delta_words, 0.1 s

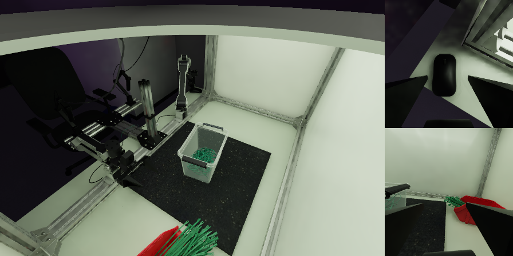R -179 643 447, 86 6 -50, -50 -11 -86, 88. L 17 776 1493, 38 93 -2, -6 1 -100, 87. Camera 820, 0 64 76, 100 0 0

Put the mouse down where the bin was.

L right 3 down 1 cw 1 open 1
